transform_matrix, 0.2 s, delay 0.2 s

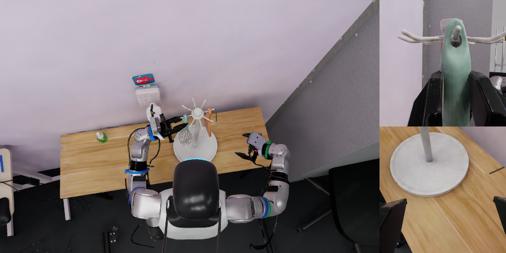R 269 -195 171, 31 77 -56, 92 -38 -1, 80. L 289 39 369, 27 -88 39, -96 -29 1, 19. Camera -43 6 1249, 33 1 -94, 4 -100 0
right matrix: 0.223 0.923 0.314 0.269 0.512 -0.385 0.768 -0.195 0.830 -0.011 -0.558 0.171; gripper: 0.080
left matrix: -0.105 -0.956 0.274 0.289 0.381 -0.293 -0.877 0.039 0.919 0.012 0.395 0.369; gripper: 0.019

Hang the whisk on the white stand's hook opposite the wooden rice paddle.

right matrix: 0.223 0.923 0.314 0.270 0.512 -0.385 0.768 -0.195 0.830 -0.011 -0.558 0.171
left matrix: -0.105 -0.956 0.275 0.289 0.381 -0.294 -0.877 0.039 0.919 0.012 0.395 0.370; gripper: 0.044
